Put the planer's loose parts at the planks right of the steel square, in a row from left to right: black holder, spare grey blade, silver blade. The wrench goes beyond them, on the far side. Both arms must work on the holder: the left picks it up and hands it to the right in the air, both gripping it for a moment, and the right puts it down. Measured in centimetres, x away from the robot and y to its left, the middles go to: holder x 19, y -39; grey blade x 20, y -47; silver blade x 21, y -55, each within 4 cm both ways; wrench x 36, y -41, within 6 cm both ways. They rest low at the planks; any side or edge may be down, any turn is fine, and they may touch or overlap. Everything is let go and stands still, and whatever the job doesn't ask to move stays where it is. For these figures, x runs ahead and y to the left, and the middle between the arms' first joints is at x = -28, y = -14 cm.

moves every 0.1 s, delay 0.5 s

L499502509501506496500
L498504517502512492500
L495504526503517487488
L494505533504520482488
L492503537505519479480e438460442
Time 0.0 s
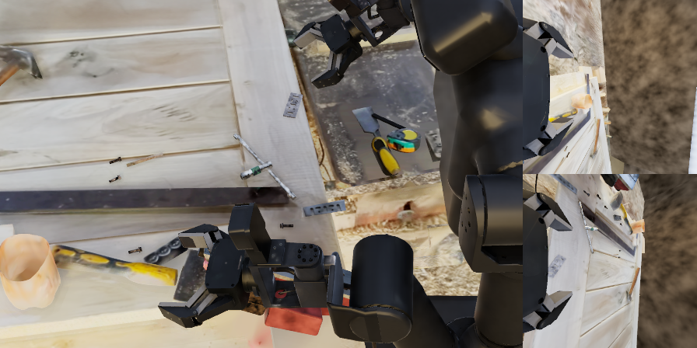C551 R514766530420556479474499596106e639738521 L461732393404522515516502599107e571768378

L494510540505520472486e436448437
L496512549507517462480e429435438
L497512554507514455486e424423442
L498515551505504448480e425419452
L497521543501494443487e428419466
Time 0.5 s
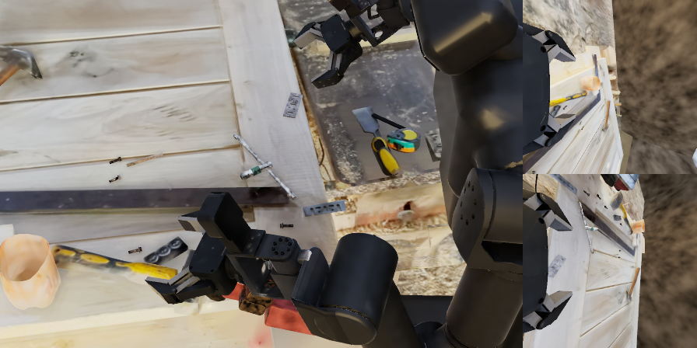C551 R514766530420556479474499596106e639738521 L459737406416538539539492592093e556762372

L496528531495482440483e436428483
L495535521489474442489e444440501
L496539515484471448484e454448509
L499535515484474461489e462449508
L499529517486479476489
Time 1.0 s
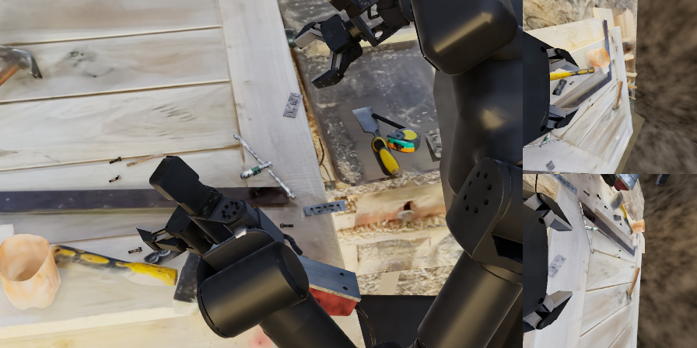C551 R514766530420556479474499596106e639738521 L458738429440556557548469582065e537747360

L498529514486481481494
L500536513485481481500e474459526
L498540509483480483500e476463535
L498548505480481485500
L498553504479482486500
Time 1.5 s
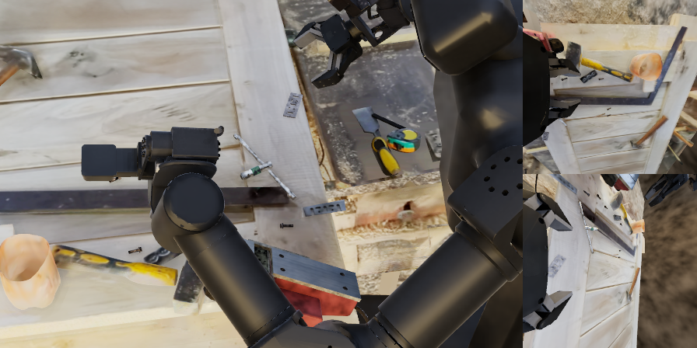C551 R514766530420556479474499596106e639738521 L456751439478594526484470594045e517724363

L500547501483485489500
L499537498486489494500
L498520497492494497500
L500507499497499499500
L499500498
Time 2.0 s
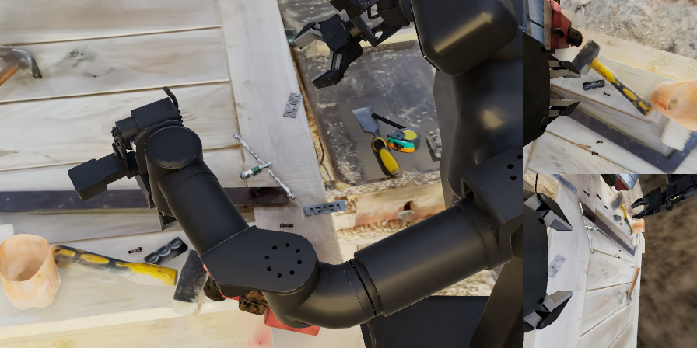C551 R514766530420556479474499596106e639738521 L457774445506600495448507585043e507710378

hold
hold
L500508498499499499500
L500517497497498498500
L502523498497498498500
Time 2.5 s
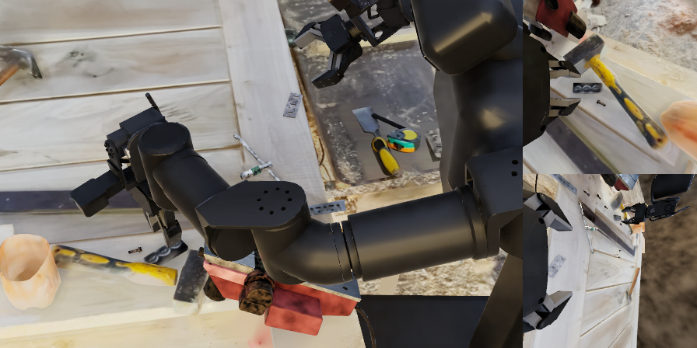C551 R514766530420556479474499596106e639738521 L456783445513598484441521578043e506710392

L502522499
L501516499
L501510500e504513503
L501505501500500500460e503510502
L503504503501499499460
L501501502500500499469
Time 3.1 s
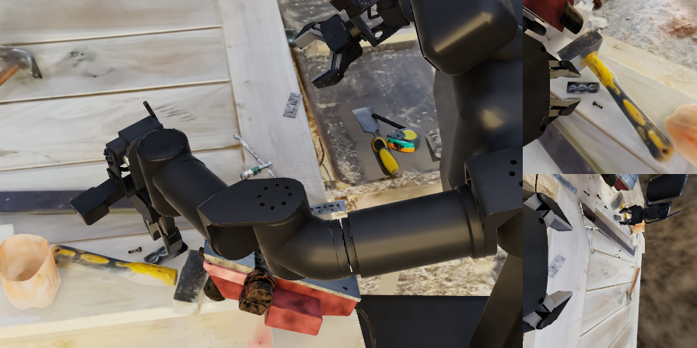C551 R514766530420556479474499596106e639738521 L456790443515597481440524576043e506713395

L501501501500500499485
L502502499
L502501498
L502501498
L501502499
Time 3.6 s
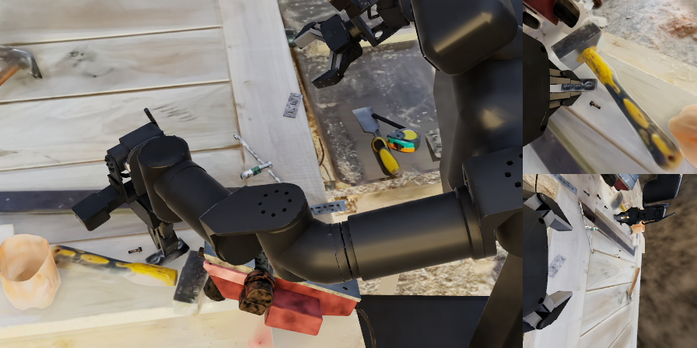C551 R514766530420556479474499596106e639738521 L456791444514597481440523576003e507716396

L501502499
L501502499
L501500499500500500539
L501499499500500500539
L500500496503500502532
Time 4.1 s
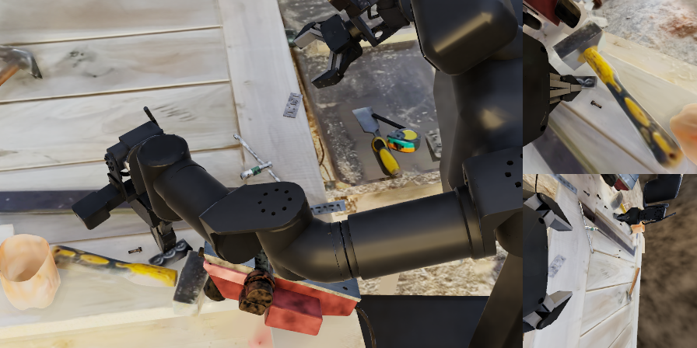C551 R514766530420556479474499596106e639738521 L456791444515597481440524576000e507716396

L499499493505501504513
L498499491506501505500
L499499494506502505500
L500503497503501502500
L500505500
L500505502
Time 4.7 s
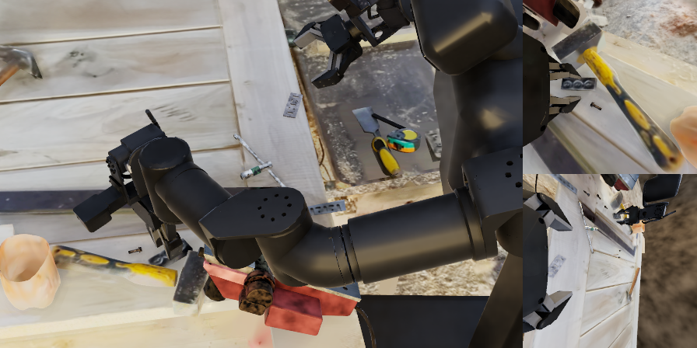C551 R514766530420556479474499596106e639738521 L456792442513598484440520577038e507716392

L500504502
L500502502
L500500503
L500500502
L500500502
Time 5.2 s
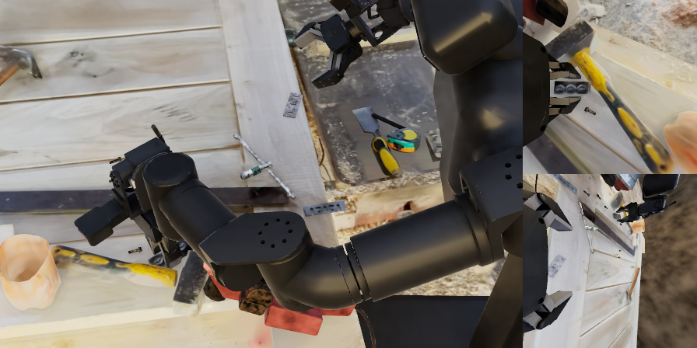C551 R514766530420556479474499596106e639738521 L456793440509599489440515578038e507716385

L500500502
L500500502
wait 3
L500500501500501500462
L500500501500501500462
L500500499500500500472
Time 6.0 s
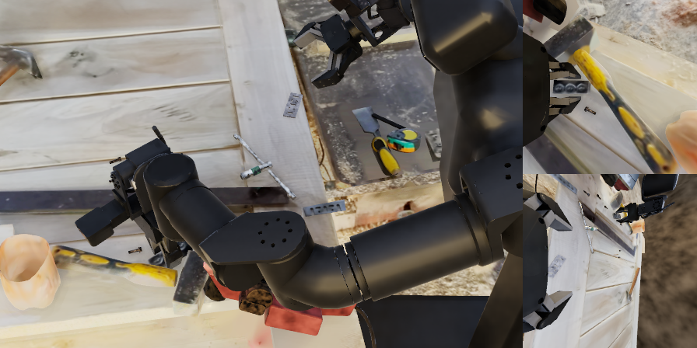C551 R514766530420556479474499596106e639738521 L456794440509599489440514579038e508717385

L500500499500500500472
L500500499500500500472
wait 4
L497486504
L493471508
Re504489513 L491447512
Re505485518 L492432511
R502502502 L496431512508507508490
L499436511512514515490
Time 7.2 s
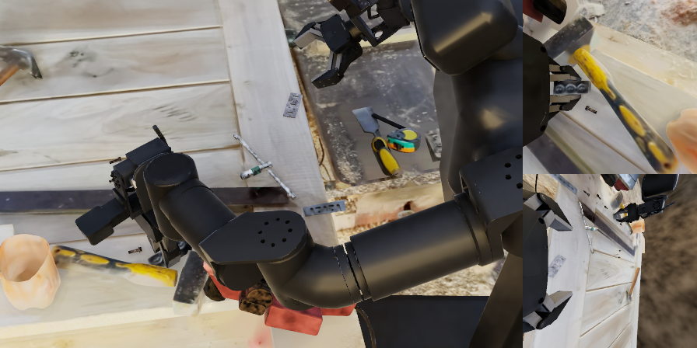C551 R514766530420556479474499596106e639738522 L456793440510599488440515579029e507714385

Re504485516 L507456512516519516490
Re504482521 L509469515517522517490e511503458
R495499492496494499500 L511480512517522517490e514511459
R488494484490490500500 L513484514518521516490
R479489476485484502489 L513485513518521517490
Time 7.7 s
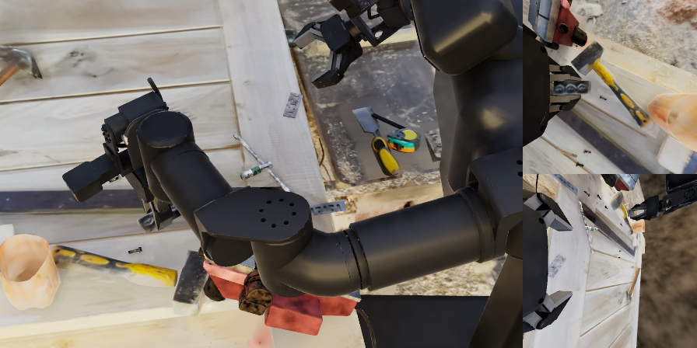C551 R514766530420557479473499596106e640735526 L455765445500600497447503585029e506704379

R475487471482480502489e464509545 L513485512518521517490
R472486469481479502483e455509547 L513486511517521516490
R472485469480479501489 L513485511517521516490
R471485468479478501486 L512485511517521517490e517513479
R470485469480478502490 L512486510517521517490e516514482
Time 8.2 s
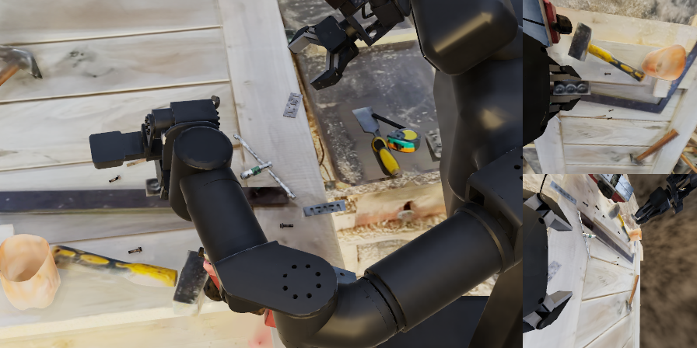C551 R510765523425553460460511591105e634735536 L460755452475591533488464592029e512704359

R471486468480479501486 L513486511518521516490
R471486468480479501490 L512486511517520516490
R471485469480479501486 L512486511517520516490
R470485470480480500491 L513486511517521517490
R470484465480481500486 L512486510517520517490
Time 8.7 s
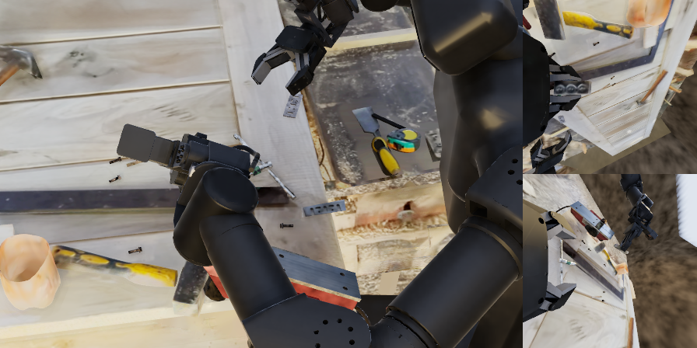C551 R498758506450529419428538558081e609743551 L466748458471566569537441572029e521708346

R470484459480481501490 L510486510517520516490
R478486453487488500493 L508489508514516512490
R484487450494496500500 L506492508511511509490e499514508
R493491462 L503496505506506505490
R496495475 L499496503
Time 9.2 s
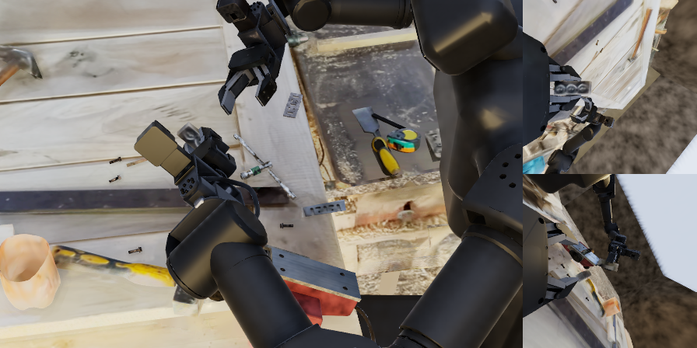C551 R486751488487495401414550509063e580749553 L474741464488533594576442530029e525714343

R497498485500503498500 L498495501
R497499488500503498500 L499496501
R497500495500503499460 L499496501
R497501501499503499460 L499496501
R497502504500503499460 L499497501
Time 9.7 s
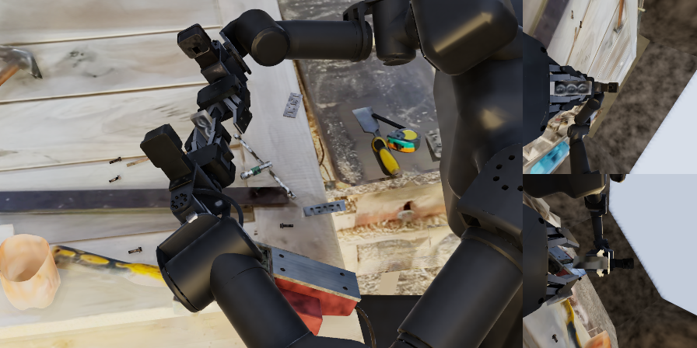C551 R480745466502483401413548490056e562755542 L477739466502518598586450507029e526718344

R498501504499502498471 L498498501
R498501504499502498471 L498499501
R498501504499502498471
R499501504
R499501504
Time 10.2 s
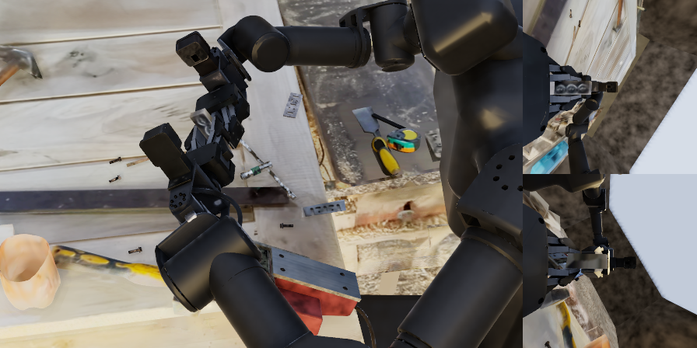C551 R480745462501484401413548491030e561756540 L477738466503517598587450506029e525718344

R499501504
R499501503
R499501504 L499499500500499500523
R499501504 L499499500500499500523
R499501503 L500499500500500500521
R498502503 L501500500500501500507
R499501502
R499500502
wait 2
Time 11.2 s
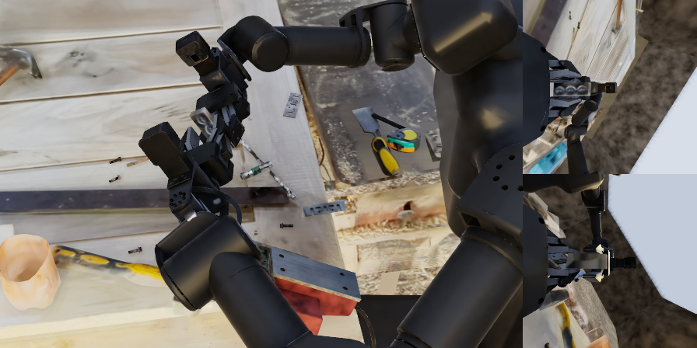C551 R480745463500483401413549491030e561756540 L476738467501517599587451507049e525718345

R499503516501501499490 L501498489
R499507532501502498490 L500496478
R496513540504508488490 L498493462499498501500
R494518538507514479490 L498491454499498502500
R495518534510516475490 L498490449497496505500
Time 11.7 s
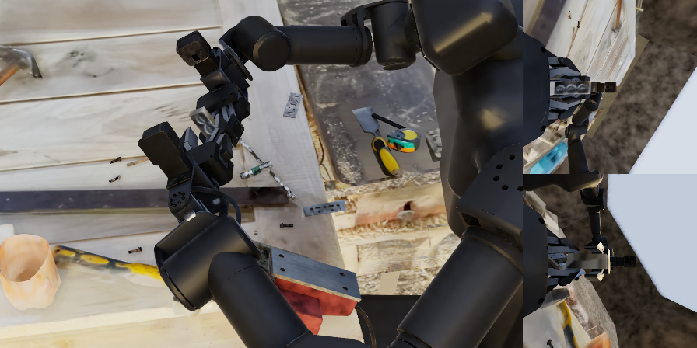C551 R480745463499483401414550492030e563755542 L476738467502517599587451507050e526717343

R495517530510516474490 L497490450495493507500
R495516529513515476490 L498489450493491511500
R494517529515514478490 L498489450492489514500e542485472
R494516529520511481490 L499488450491488515500e546484475
R493516528523509483490 L499490451491487515500
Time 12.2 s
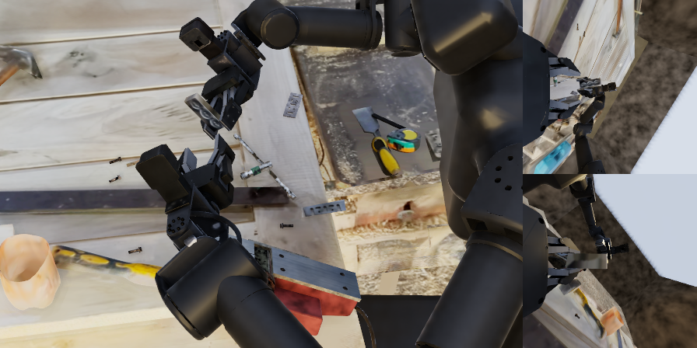C551 R477752480479495402430570511030e568753547 L476735449499520598588454510050e535713334

R492514527526505486490e479469529 L499490451491487515500
R493516526529502487490e478454541 L500491452491488515500
R495520527532499489490 L501493461492490512500
R496519522531497490490 L501495471494492508500
R496516521531496491490e465457514 L501498485497496504500
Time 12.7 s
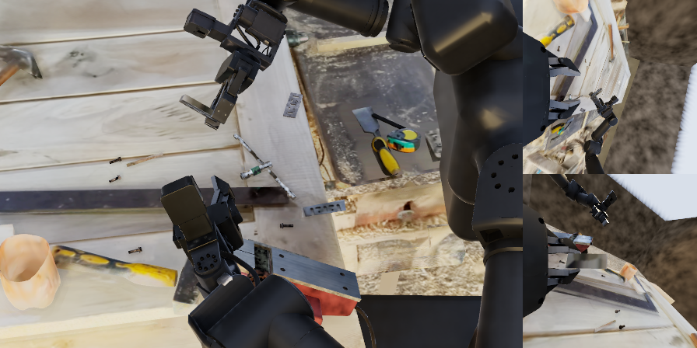C551 R475762494463537415467581549030e567749552 L474730423474531592592479533050e554704321

R495515521531496491490e463460507 L501500495
R495521521531497490490
R495527517530498489490
R498539509525500487490
R499548504521503486490
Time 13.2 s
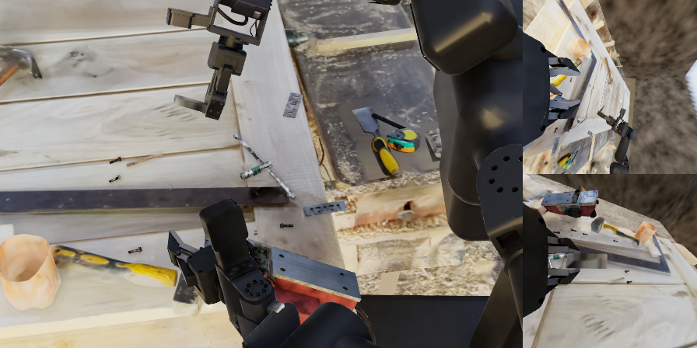C551 R473771506475581448480549585030e553732561 L474727406454534582587500549051e570696317

R501539501514503490490e476498481
R500525499508502494490e485494489
R498514503504501498490
R499513501
R500507500500500500518
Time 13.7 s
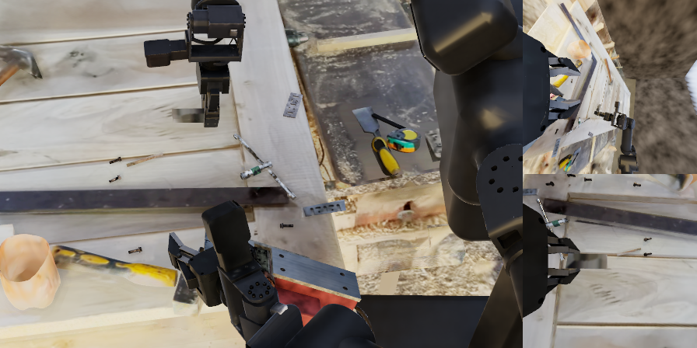C551 R472788514495600493486506599030e538723557 L474727406454534582587500549051e571695316

R501503500500500499518
R500501500500500500516e498493502
R500501500500500500505e498493502
R499499502
hold
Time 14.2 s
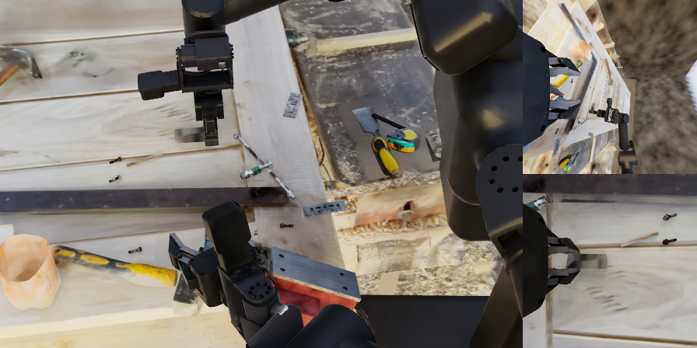C551 R472797514501600500488500599030e532723553 L474727406454534582587500549051e571695316

hold
hold
hold
hold
hold
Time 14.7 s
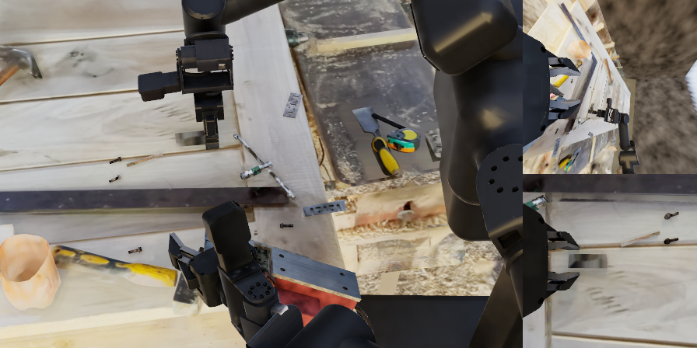C551 R471797514501600500488500599046e532722553 L474727406454534582587500549051e571695316

hold
hold
R501484499
R501468499
R512457488
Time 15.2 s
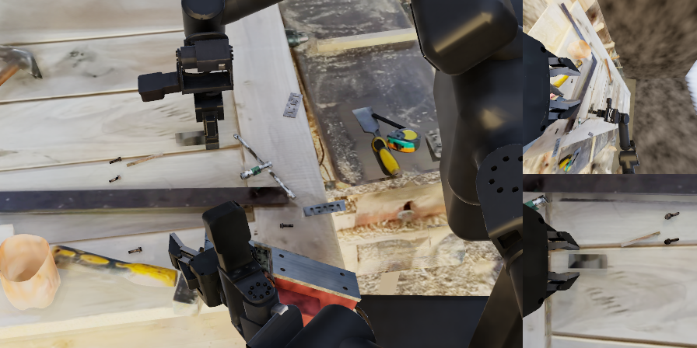C551 R472797514501600500488500599046e532721554 L474727406454534582587500549051e571695316

R525454476501498501500
R541472462501496500500e510482516
R547490456500496501500e508488512
R554499453500496500500
R553500452500496500500
R554501452500496499500
R554501451500496499500e491507489
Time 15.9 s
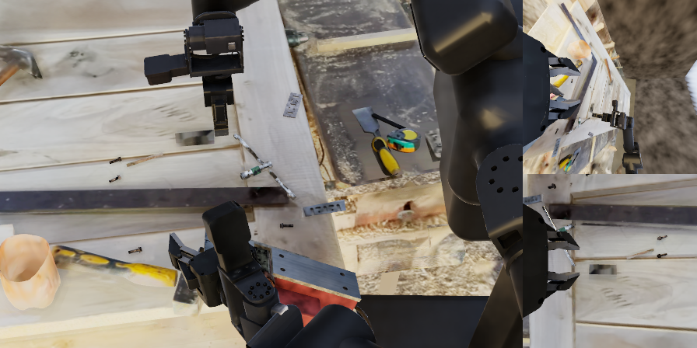C551 R481779505501600500489500599046e535717558 L474727406454534582587500549051e571695316

R554504452500496500495e484505484
R552506453500495500495
R538516468500496499500
R523525481e489506485
R511519493e493500493
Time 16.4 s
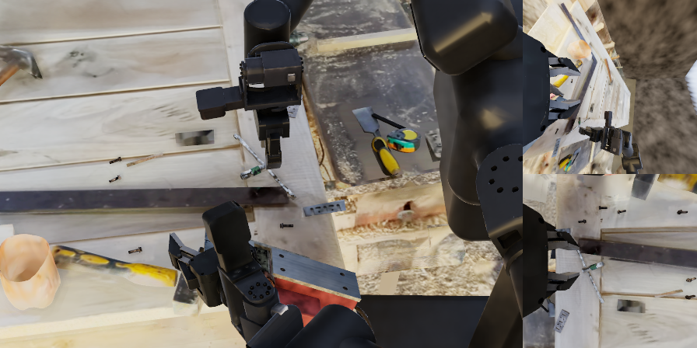C551 R506779481501600500485500599046e535717558 L474727406454534582587500549051e571695316

R503506500
hold
hold
hold
R500508500500499501500
